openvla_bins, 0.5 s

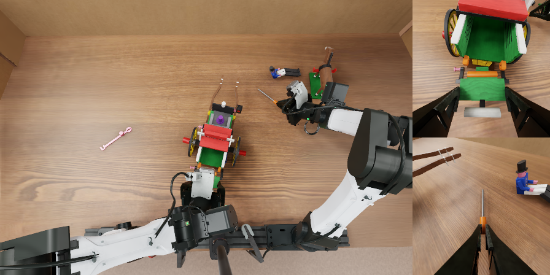R 265 -119 840, -59 -32 74, 72 -62 31, 10. L 0 139 704, 16 -42 90, 99 9 -14, 75. Camera 791, 0 -32 -95

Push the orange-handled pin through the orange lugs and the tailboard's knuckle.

110 175 82 106 102 104 0 128 128 128 128 128 128 95
